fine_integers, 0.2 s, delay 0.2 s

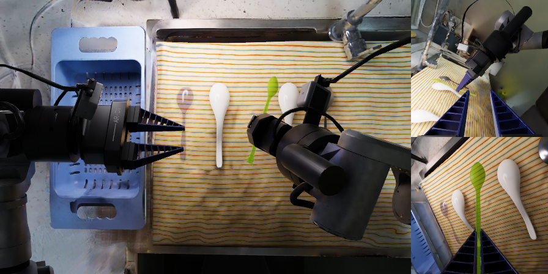R 337 -56 93, 33 30 -89, -40 -82 -42, 7. L 319 79 213, -1 -100 0, -86 0 50, 36. Camera 296 2 870, 4 5 -100, 0 -100 -5
33711,-5584,9259,-26513,6619,-3591,670,31870,7935,21318,14120,-8158,8062,3610

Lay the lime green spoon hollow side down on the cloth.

33317,-5106,6624,-28448,3663,-5684,0,31869,7934,21311,14126,-8147,8058,3747
